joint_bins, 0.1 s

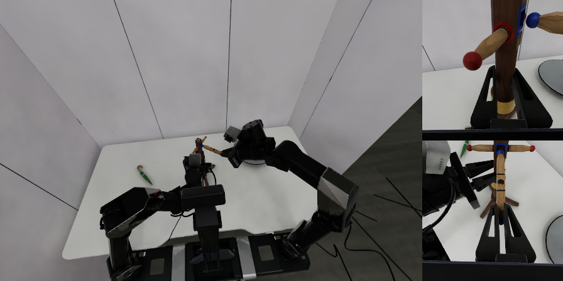R joints 37 92 -93 38 15 -11, 278 -84 275, 48 66 -57, 81 -58 0, 10. L joints -62 111 -53 -57 51 -1, 341 8 208, 99 -17 -1, -17 -99 2, 21. Camera -122 -13 809, 66 -4 -75, -10 -99 -3

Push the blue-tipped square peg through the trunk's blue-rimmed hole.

130 133 122 129 126 129 0 128 128 128 128 128 128 0
